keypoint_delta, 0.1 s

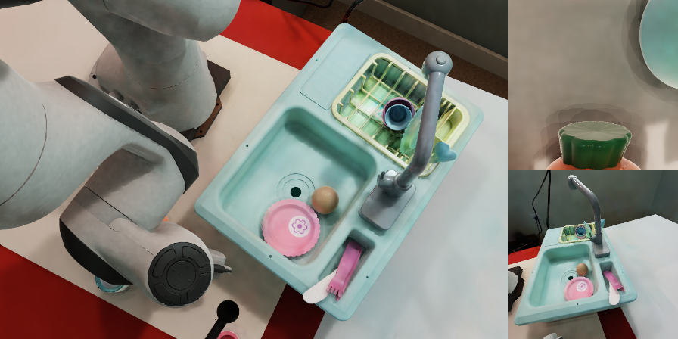R -159 798 114, -29 92 25, -91 -34 21, 52. Camera 828, 0 96 28, 100 0 0

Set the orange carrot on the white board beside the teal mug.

R501500499497498500505502499
